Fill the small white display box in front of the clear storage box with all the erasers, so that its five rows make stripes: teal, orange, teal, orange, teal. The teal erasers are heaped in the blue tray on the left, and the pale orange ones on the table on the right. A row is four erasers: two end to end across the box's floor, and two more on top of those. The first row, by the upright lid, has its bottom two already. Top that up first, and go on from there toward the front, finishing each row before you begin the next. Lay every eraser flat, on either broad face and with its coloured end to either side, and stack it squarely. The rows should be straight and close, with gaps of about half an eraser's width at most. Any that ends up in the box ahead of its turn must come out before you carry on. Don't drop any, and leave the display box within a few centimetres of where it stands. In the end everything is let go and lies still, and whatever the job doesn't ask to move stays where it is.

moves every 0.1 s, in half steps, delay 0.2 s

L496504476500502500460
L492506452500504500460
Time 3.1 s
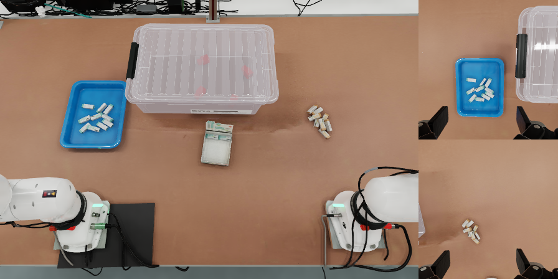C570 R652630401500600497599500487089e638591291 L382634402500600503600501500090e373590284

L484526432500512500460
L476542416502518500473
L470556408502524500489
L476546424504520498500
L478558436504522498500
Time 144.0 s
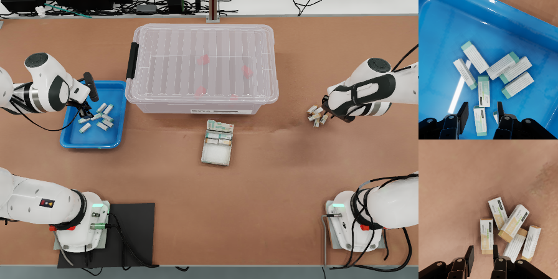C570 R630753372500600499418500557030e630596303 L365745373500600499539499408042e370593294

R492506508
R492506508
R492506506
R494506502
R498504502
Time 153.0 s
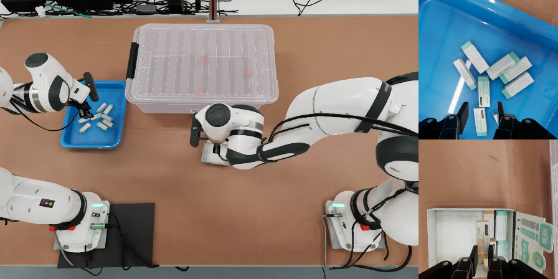C570 R504743339502599515511485598018e593606298 L365745373500600499539499408042e370593294

R496510510506516498490
R498508508506512498490
R498502508504508500490
R498496506504506500490
R498492506
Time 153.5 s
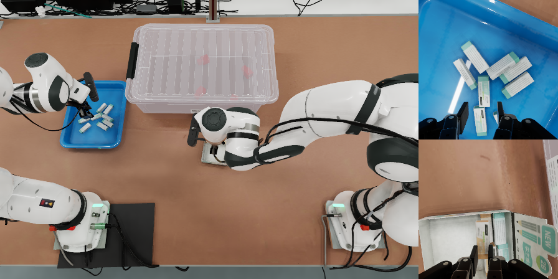C570 R503746339503598518519482596018e590608298 L365745373500600499539499408042e370593294

R496490506
R496490506
R498492504
R500494502
R504496500
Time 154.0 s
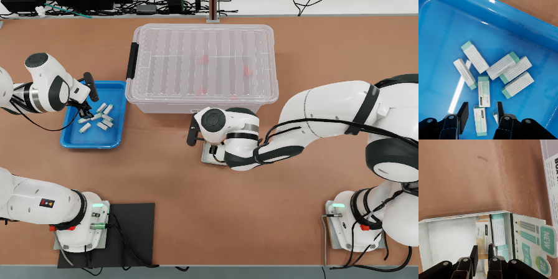C570 R503746340503598519521481596018e590609298 L365745373500600499539499408042e370593294

R504498500
R504498500
R504498500
R504498500
R504496500
hold
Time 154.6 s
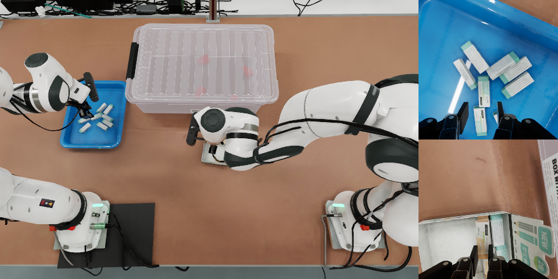C570 R503746340503598519522480596018e590609298 L365745373500600499539499408042e370593294

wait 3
R502502502502496498490 L500512502502498500493
R502508502502494498490 L500522504502496500493
R500508502502494498490 L500524504502494500494
R498512502502494498490 L502528504
R498516502502492500490 L502526504
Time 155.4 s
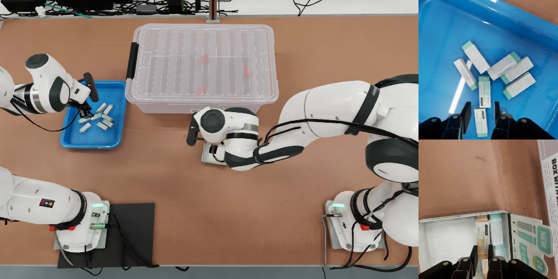C570 R503746341504598520520479596018e589609298 L365747373500600500540500408035e370593295

R498520504502492500490 L504522504
R494524502500492500490 L502520504500496500500
R492528500500492502490 L502518504
R490526500498492502490 L502512504
R490524500498494504490 L502512504
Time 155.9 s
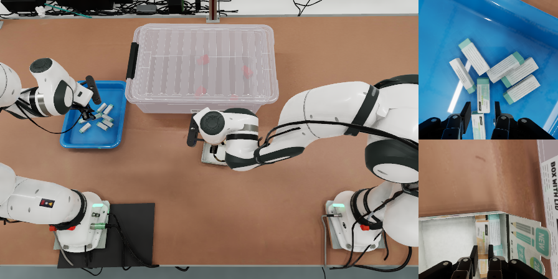C570 R503746341504597523517477596018e589609298 L365751373500600500541500409035e371595300

R490522500498494504490 L504510502
R490520500498494504490 L504508502
R490518498498496504490 L502504502
R490518498498496504490
R494516498
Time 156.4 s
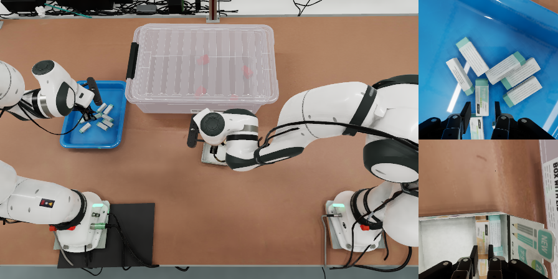C570 R503747342504597523516477596018e589609298 L365753373500600500542500409035e372595302

R496512500 L502500504
R498506500 L502500504
hold
hold
R500496500
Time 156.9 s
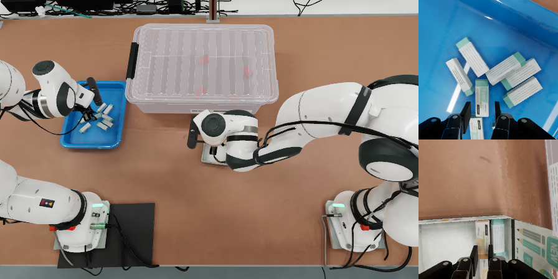C570 R502750341502597522515478596018e588610299 L365753373500600500542500409035e372595302

R500496500
R500496500
R500496500
R500496500
R500496500
R500496500
hold
R500500502498504500490 L498502502
R500502504498510502490 L498506502
R500506504498508502490 L500510502
R500510502498508502490 L500512502
R500514500498506502490 L500512502
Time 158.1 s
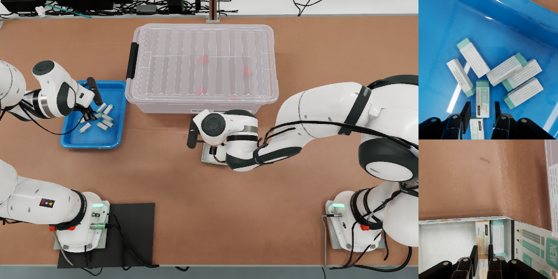C570 R502749342502597522514478596018e588610299 L365754373500600500542500409035e372596303

R500518498498502502490 L500512500
R500522500 L500508500
R500526500498498500490 L500504500
R502524500
R500522500
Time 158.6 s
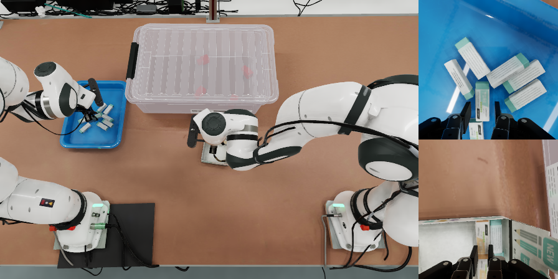C570 R502750342502597522515478596018e588611299 L365756373500600500542500409035e372597305

R500518500
R500514502
R500514502
R500514502
R500512502
R500510502
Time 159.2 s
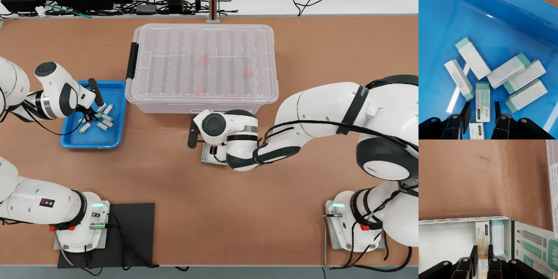C570 R502751342502598522514478596018e587611299 L365756373500600500542500409035e372597305

R498506502
hold
hold
R498496502
hold
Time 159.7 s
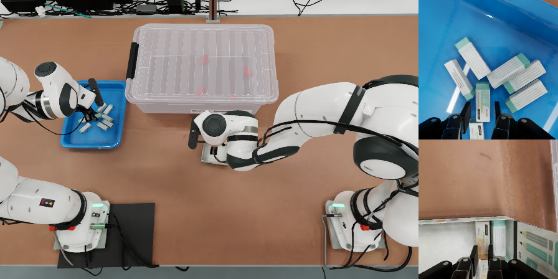C570 R503753342502598522514478597018e586612300 L365756373500600500542500409035e372597305

hold
hold
hold
R500500496498500500514 L500500498500500502465
L500500498500500502465
L500500498500500502468
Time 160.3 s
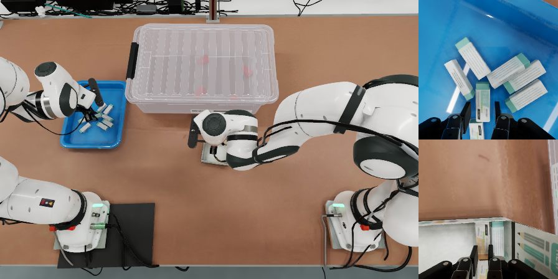C570 R502752343501598522514478597018e586612300 L365756373500600500542500409034e372597305

R502500498500502498495 L500500498500500502481
R502488496500502498490 L500500498500500502482
R500476494500502498491 L500500498500500502482
R512444488500504500500 L500476498
R524412482498508500500 L500452498
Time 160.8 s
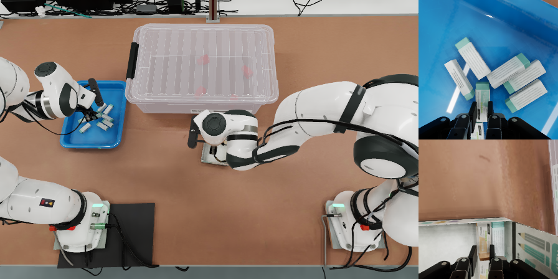C570 R502752342501598522514478597021e587611300 L365756373500600500542500409018e372597305

R552408472496518502500 L512426490
R578416464494528504500 L526406478
R600434456494532506500 L538394468
R610452452494538506500 L556410452500502496490
R606462450494540508500 L570432438498504496490
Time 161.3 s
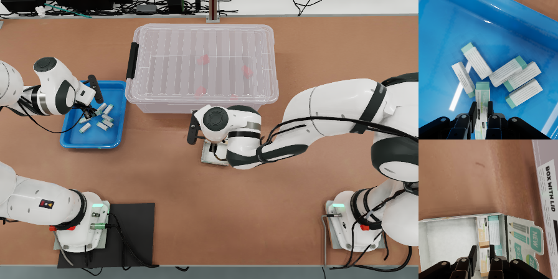C570 R504742341501598520520480596021e593606297 L367749374498600501541501409018e372594299

R598466450494542510500 L580452430498506498490
R574472460496534508500 L564470440
R574472464496534508500 L566474444498504500490
R574472466494536510500 L566476446498504500490
R580472464494540510500 L574472444498506500490
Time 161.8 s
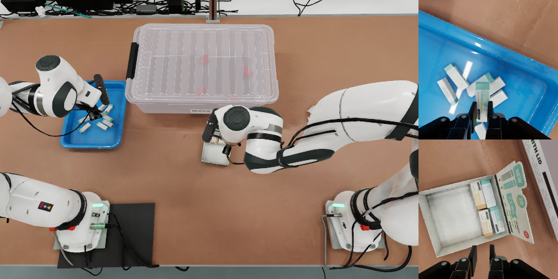C570 R518737336503598517539483591021e603598291 L379739367499600501539501408018e370590283

R570474470496534510500 L560474452
R574474474496534508520 L564472454498504500490
R576474478496536510520 L570470456498504500490
R584476482496540510519 L580470454498504500490
R572478486498534508505 L566474462
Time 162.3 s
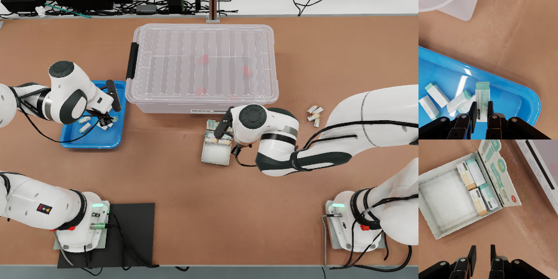C570 R529735333503599514554487583030e610595287 L392737360499600501535501406018e371589277

R574478492498536508500 L570474458498504498490
R576480496496538508500 L572476456
R582482500496540508500 L582476450496504498490
R570482500496534508500 L566478456
R570484504498536506500 L568478452498502498490
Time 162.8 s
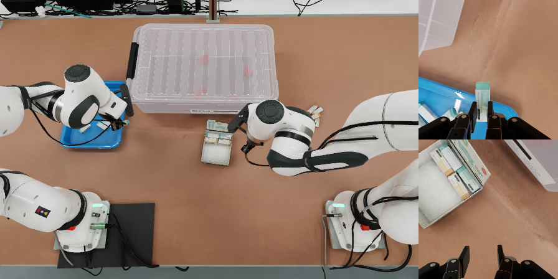C570 R540733333503599510568490572042e617592282 L405735355498600501531502405018e371589273

R570484506496538506500 L570478450498502498490
R578486510496542504500 L578478442498502498490
R566486506496534504500 L562480450
R568488508496536502500 L566480450496502498490
R570488508496538502500 L568482452496504498490
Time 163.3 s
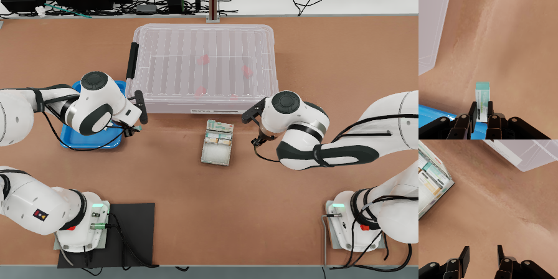C570 R551733337504600507580493559042e622591280 L419734348499600501527502404018e373589271

R576488510494542500500 L580482450
R564488506494534500500 L568482460
R564488508494536500500 L576484468496502500490
R564488510496538500500 L582488474496504500490
R570490514496542500500 L594494474494504500490
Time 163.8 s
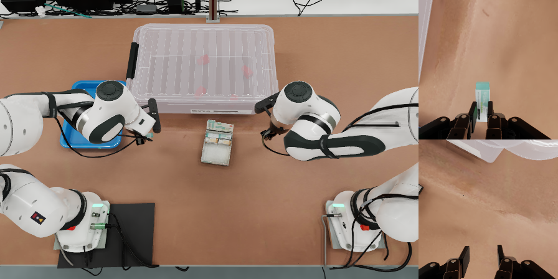C570 R561734342506600504589493544042e625590280 L431732340499600502523502403018e374589270

R558490508496534500500 L580500478492502500490
R560490510496536500500 L586506480492502502490
R560492512496538498500 L592512482492502502490
R566492516496542498500 L602512482494504502490
R554492512496534498500 L586512486494502502490
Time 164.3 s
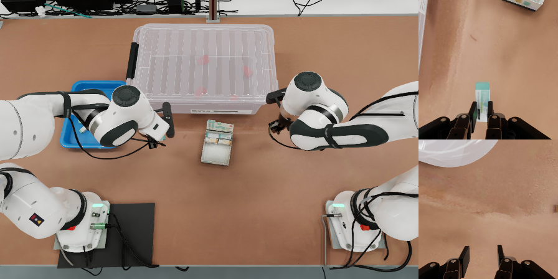C570 R571734347508600501596492528042e626590281 L444731337500600504519504402018e377589272

R560494520498538498500 L578512492498504502490
R568496528500544496500 L572514498504506502490
R562498526500542494500 L562512500506504502490
R566500530502542492500 L578512498510504500490
R564502534502544490500 L592516496512506498490
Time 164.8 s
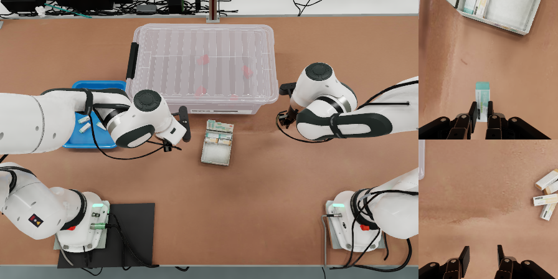C570 R582735353510599498599490508042e628590282 L458732335500600505516505401018e384590278

R556504532502542492500 L592516498510506498490
R558506536504546490500 L600520496512506498490
R560510538504550488500 L604522500516508498490
R548510530502540490500 L586520500512506498490
R546512530502544490500 L586522498512506498490
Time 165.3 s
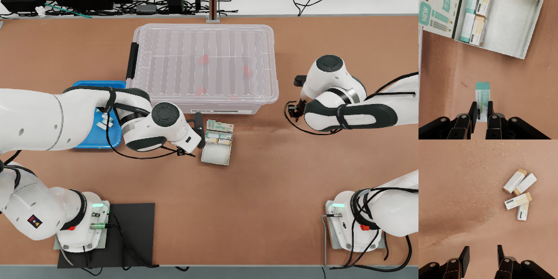C570 R592735359513599497598487484042e629590284 L471733334501599515511515402018e390592283

R548514532504548488500 L584524502516508498490
R552514534506556486500 L584524506520508498490
R554514534506560486500 L584526506522508498490
R550514532506560486500 L576526508522508498490
R546514530508560484500 L568528510524508500490
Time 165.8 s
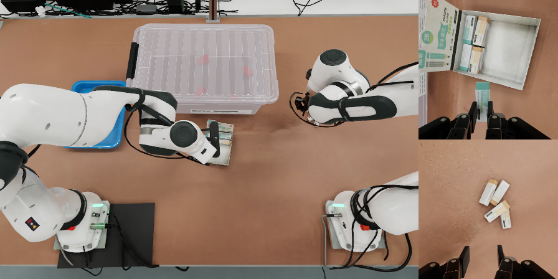C570 R601736365518598496589482457042e628591288 L484736333504596527505527404018e397596288

R542514528508560484500 L556526514526508502490
R538514524510560484500 L548526516528508502490
R534514522510560484500 L542524518528506504490
R534514520510560484500 L536524520528506504490
R532514518512558484500 L528524520522504504490
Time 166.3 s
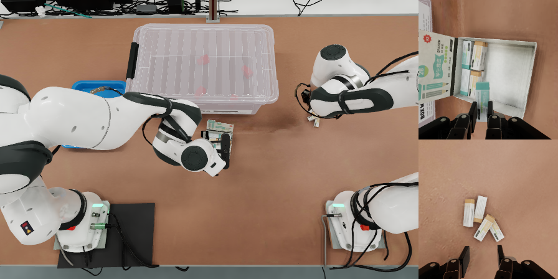C570 R609739371523597494567479429042e627593294 L494740332508591541498542409018e406600291

R528514516512556484500 L522524520518502502490
R522512510508542486500 L516518520512500502490
R520512508508542488500 L512510522508498502490
R518512508510544488500 L510504520506496502490
R518510508510538488500 L510500520506496500490
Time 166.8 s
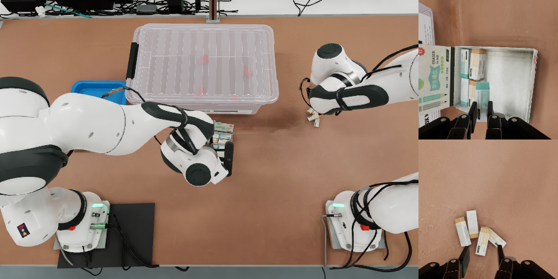C570 R613741373528596492540481411042e625594298 L497744333509586550494551414018e411602291

R514512506508534490500 L508500516504496500490
R512516504508530490500 L508500514
R510512502506522492500 L508502512
R508508502504514494500 L506504508
R506504502502510494500 L504504502
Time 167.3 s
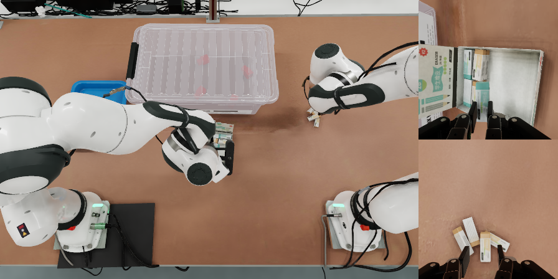C570 R615743374531595491522484404042e624595301 L498744334508585552495552415018e412603292

R504502502502508496500
R504500502502508496500
R506500500502506496500
R504500498502504496500 L498496500
L498496500
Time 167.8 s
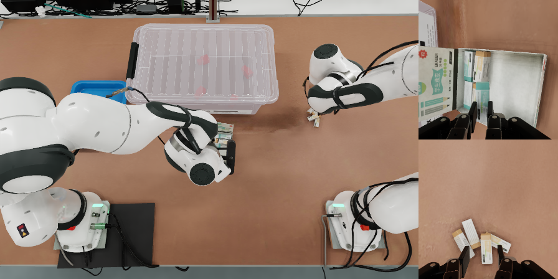C570 R615744375531594491518484403042e624596302 L499745335508585552496552415018e413604292

L498496500
L498496500
L498496500
L498496500
L498496500
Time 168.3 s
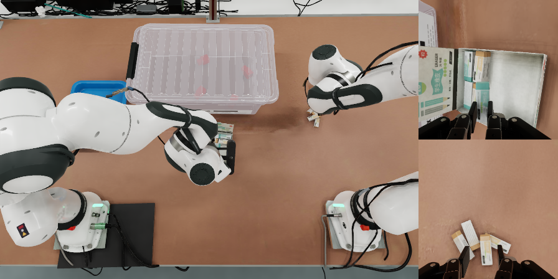C570 R615744375533594491516485403042e623596302 L499745335508585552496552415018e413604292

L498496500
L498496500
L496504502500502500490
L494510504502504500490
L496516506502506500490
L496524504500508500490
L496530500498508500490
L498536498496508500490
L498540496496508500490
L500540496496510500490
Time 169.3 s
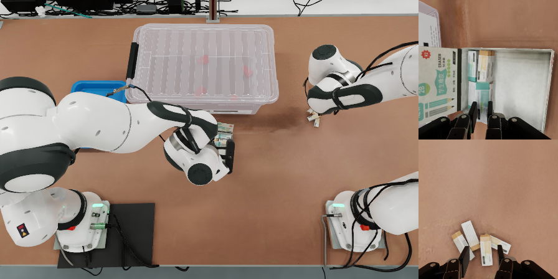C570 R615744375533594491516485403042e623596302 L498745338509583554492555417018e414604292

L500540494494510502490
L500538492494512504490
L500536494494510504490
L498532496496508506490
L494528496496504506490
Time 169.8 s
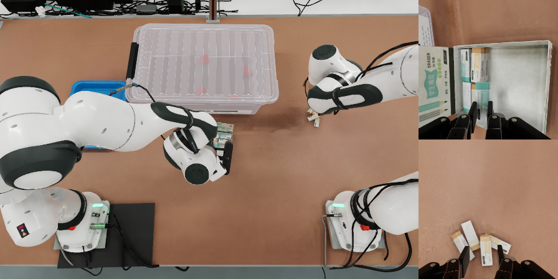C570 R615744375533594491516485403042e623596302 L497749338511583554488555417018e415606294

L494526498496502506490
L494522498496500506490
L492520498496500506490
L492518498496498506490
L490518498496496506490
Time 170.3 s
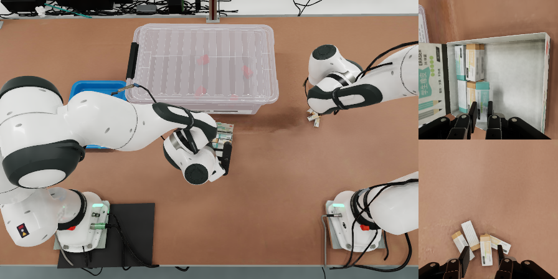C570 R615744375533594491516485403042e623596302 L496751338510584554487554417018e416606294

L492516496496496506490
L492516496496496504490
L494516494496498504490
L496516494496498504490
L496516494496498504490
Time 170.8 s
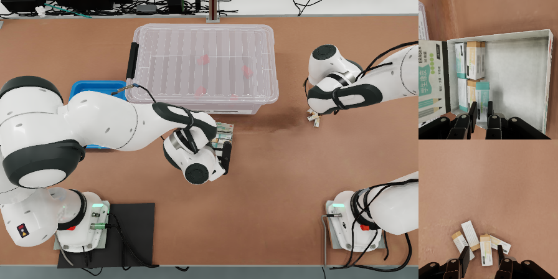C570 R615744375533594491516485403042e623596302 L496751339509584554488555417018e416607295

L496516494496498504490
L496516494
L498512496
L502506498
hold
hold
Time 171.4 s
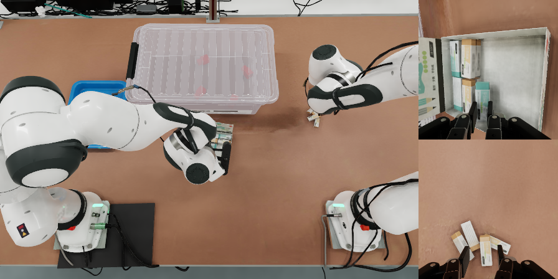C570 R615744374533594491516485403042e623596302 L495753338507585553488553416018e417607295

L504498500
hold
hold
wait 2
L500500500500500500514
hold
